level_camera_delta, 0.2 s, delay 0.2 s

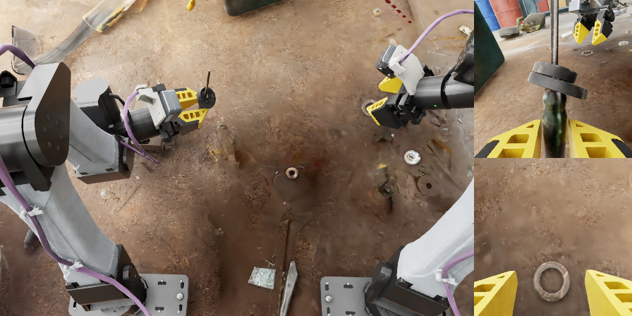R 236 638 366, -61 71 35, 52 2 86, 52. L -105 600 339, 92 10 38, 35 21 -91, 17. Camera 683, -6 93 36, 100 6 0

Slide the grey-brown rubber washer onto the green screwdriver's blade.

R501526499500500499501 L500500500500500500483
